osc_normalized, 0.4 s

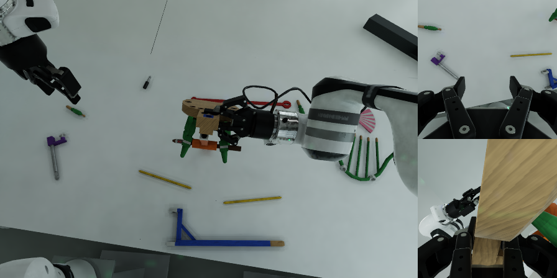R 447 49 265, -4 100 8, -57 5 -82, 30. L 411 378 338, -1 -1 -100, -24 -97 1, 69. Camera 140 8 756, 45 5 -89, 14 -99 1

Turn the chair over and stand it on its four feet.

[-0.106, -0.048, -0.181, -0.060, -0.395, -0.263, 0.99, -0.045, 0.159, -0.111, -0.008, 0.008, 0.282, -0.57]
